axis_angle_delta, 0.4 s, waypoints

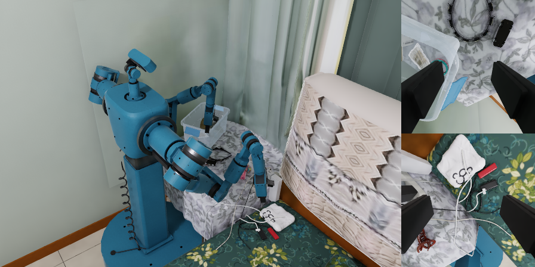R 385 -418 169, 25 -1 -97, -66 -73 -16, 72. L 479 132 200, -2 9 -100, -66 -75 -6, 51. Camera -543 -1209 1314, 48 67 -56, 81 -59 0

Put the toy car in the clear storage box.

right position: 0.0 0.0 0.0; rotation: 0.58 -0.82 0.03 0.1
left position: -4.1 -7.8 -6.0; rotation: -0.34 -0.04 -0.94 13.7; gripper: 4.6
